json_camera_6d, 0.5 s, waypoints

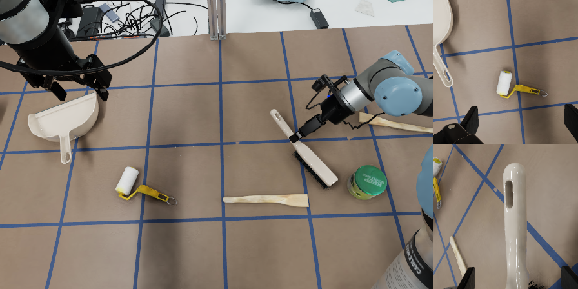R 233 -21 834, -64 54 54, 52 -22 83, 88. L -265 -95 566, 9 46 88, 99 3 -11, 88. Camera 824, -5 -41 -91
{"right": {"position": [0.233, -0.021, 0.834], "rotation": [-0.568, -0.810, 0.143, 0.518, -0.217, 0.828], "gripper": 0.088}, "left": {"position": [-0.265, -0.095, 0.566], "rotation": [0.078, -0.885, 0.459, 0.993, 0.029, -0.113], "gripper": 0.088}}

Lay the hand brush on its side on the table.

{"right": {"position": [0.231, -0.019, 0.835], "rotation": [-0.569, -0.810, 0.144, 0.517, -0.216, 0.829], "gripper": 0.083}, "left": {"position": [-0.265, -0.095, 0.566], "rotation": [0.078, -0.885, 0.459, 0.993, 0.029, -0.113], "gripper": 0.088}}
